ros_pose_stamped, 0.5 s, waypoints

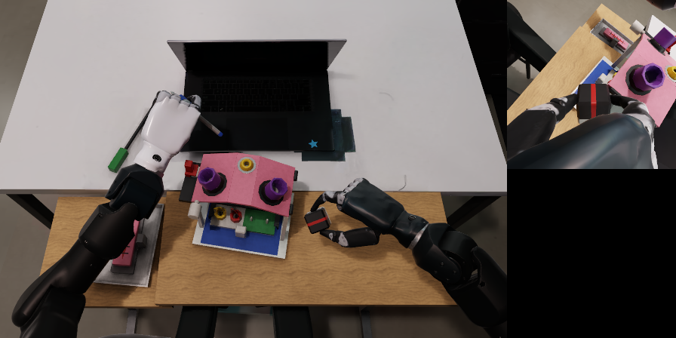R 408 -111 181, -13 77 -63, 80 46 39, 35, tips 10 90 163, 11 146 178, -5 101 117, -19 108 113, -38 117 110. L 613 160 210, 82 10 -56, 49 -63 61, 19, tips 11 105 157, 11 151 161, 26 112 111, 34 109 111, 57 108 108. Camera 133 -19 880, 47 4 -88, 9 -100 0
right_pose: {position: {x: 0.4084, y: -0.1109, z: 0.1807}, orientation: {x: -0.384, y: -0.816, z: -0.353, w: 0.249}}
right_gripper: {position: 0.0352}
right_thumb: {thumb_x: 0.0104, thumb_y: 0.0898, thumb_z: 0.1632}
right_index: {index_x: 0.0108, index_y: 0.1464, index_z: 0.1780}
right_middle: {middle_x: -0.0049, middle_y: 0.1006, middle_z: 0.1174}
right_ring: {ring_x: -0.0194, ring_y: 0.1085, ring_z: 0.1133}
right_little: {little_x: -0.0383, little_y: 0.1172, little_z: 0.1104}
left_pose: {position: {x: 0.6133, y: 0.1597, z: 0.2099}, orientation: {x: 0.787, y: 0.399, z: 0.442, w: 0.161}}
left_gripper: {position: 0.0194}
left_thumb: {thumb_x: 0.0109, thumb_y: 0.1050, thumb_z: 0.1575}
left_index: {index_x: 0.0115, index_y: 0.1512, index_z: 0.1608}
left_middle: {middle_x: 0.0258, middle_y: 0.1121, middle_z: 0.1109}
left_ring: {ring_x: 0.0342, ring_y: 0.1090, ring_z: 0.1109}
left_little: {little_x: 0.0574, little_y: 0.1079, little_z: 0.1076}

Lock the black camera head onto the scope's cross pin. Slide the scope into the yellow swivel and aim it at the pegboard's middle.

right_pose: {position: {x: 0.3501, y: -0.0581, z: 0.2455}, orientation: {x: -0.270, y: -0.697, z: -0.491, w: 0.448}}
right_gripper: {position: 0.0000}
right_thumb: {thumb_x: 0.0104, thumb_y: 0.0897, thumb_z: 0.1633}
right_ring: {ring_x: -0.0194, ring_y: 0.1085, ring_z: 0.1132}
left_pose: {position: {x: 0.5479, y: 0.1072, z: 0.2793}, orientation: {x: 0.766, y: 0.153, z: 0.574, w: 0.246}}
left_gripper: {position: 0.0000}
left_index: {index_x: 0.0115, index_y: 0.1510, index_z: 0.1607}
